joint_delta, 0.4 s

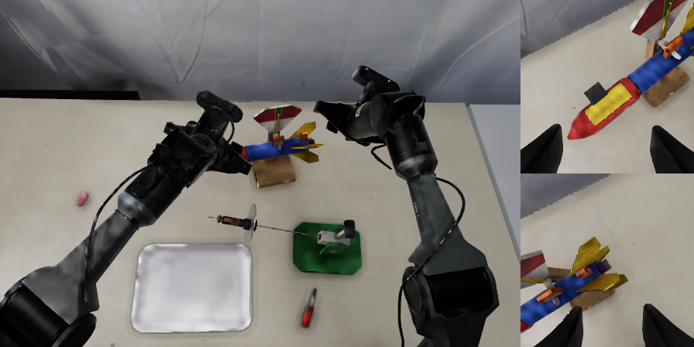R joints 9 108 -106 5 66 29, 461 -205 274, 48 12 -87, -29 -92 -28, 40. L joints -36 104 -102 15 57 -13, 414 43 281, 61 -16 -78, -43 -89 -16, 58. Camera -4 -3 926, 48 -5 -88, -2 -100 4

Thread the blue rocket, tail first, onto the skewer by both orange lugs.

R430496564543500617501 L444603380646561578499
